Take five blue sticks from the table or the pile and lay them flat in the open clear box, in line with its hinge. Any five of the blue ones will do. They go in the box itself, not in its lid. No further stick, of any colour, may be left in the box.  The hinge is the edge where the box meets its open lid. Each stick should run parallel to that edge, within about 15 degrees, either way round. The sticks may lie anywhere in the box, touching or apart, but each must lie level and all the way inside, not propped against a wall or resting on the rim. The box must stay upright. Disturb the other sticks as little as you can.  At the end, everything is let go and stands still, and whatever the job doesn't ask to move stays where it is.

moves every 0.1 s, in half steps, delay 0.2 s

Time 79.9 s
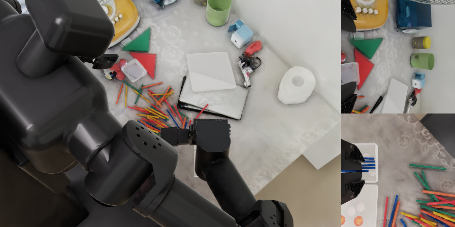C569 R530821335499600500502500600004e546716262 L462798420569558543555497416083e353727348

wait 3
R497508500
R496516498
R494518500
R493516495
R495510497
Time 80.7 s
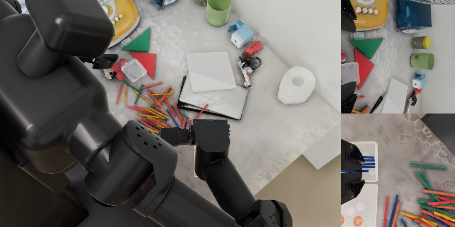C569 R531822336500600501502499600004e546717262 L462798420569558543555497416083e353727348

R497510497
R497514500
R499516499
R497510497500500500514
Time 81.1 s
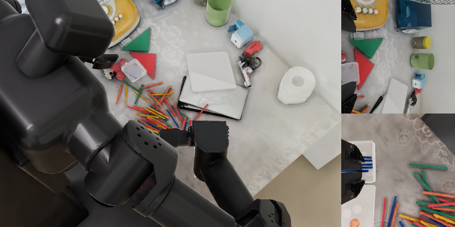C569 R530825335500600501502499600004e545718262 L462798420569558543555497416083e353727348

R497504497500500500507
R496502498
hold
hold
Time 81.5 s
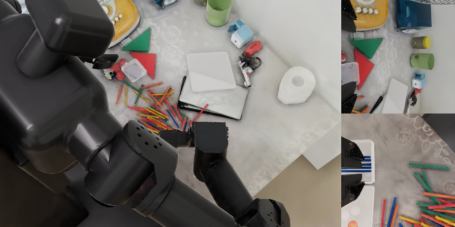C569 R530826335500600501502499600010e545718263 L462798420569558543555497416083e353727348

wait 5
R500482500
R500466500
R520448495500500500513
R540436494501502499513
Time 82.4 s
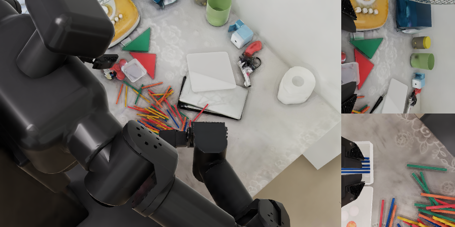C569 R529826335499600500501500600010e545718263 L462798420569558543555497416083e353727348

R572442487502502496540
R586452482501500499535
R590462481500500497540
R583468485502502496530
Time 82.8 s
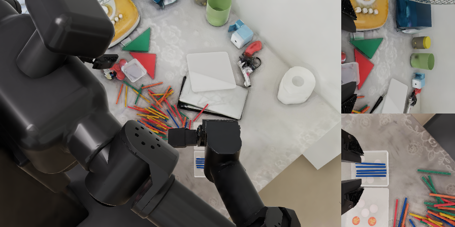C569 R537814331498600500502500600036e546709257 L462798420569558543555497416083e353727348

R554478489501500499528
R543484491500500497518
R523490498500500497510
R513494499
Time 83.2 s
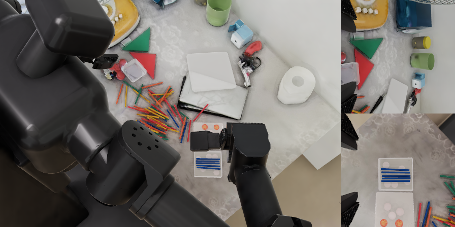C569 R550809328499600500502500600076e547702253 L462798420569558543555497416083e353727348

R506498500
R506498500
R506498500
R506498500
R506498500
R504498499
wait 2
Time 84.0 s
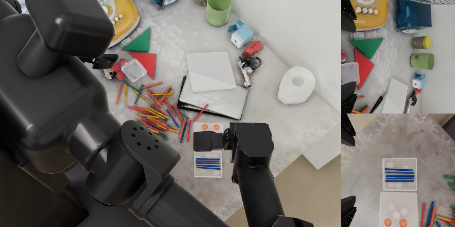C569 R552809328500600500502500600083e547702253 L462798420569558543555497416083e353727348

hold
hold
hold
hold
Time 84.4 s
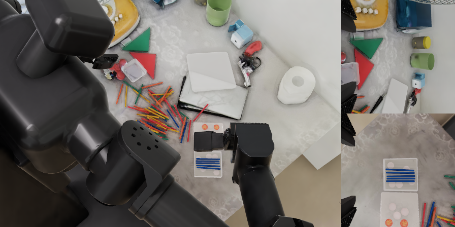C569 R552808328500600500502500600083e547702253 L462798420569558543555497416083e353727348

hold
hold
hold
hold
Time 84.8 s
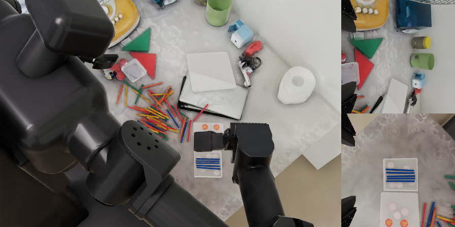C569 R552808328500600500502500600083e547702253 L462798420569558543555497416083e353727348

hold
hold
hold
hold
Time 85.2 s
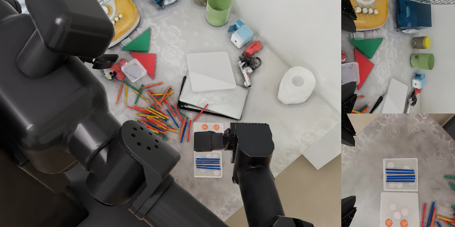C569 R552808328500600500502500600083e547702253 L462798420569558543555497416083e353727348

done
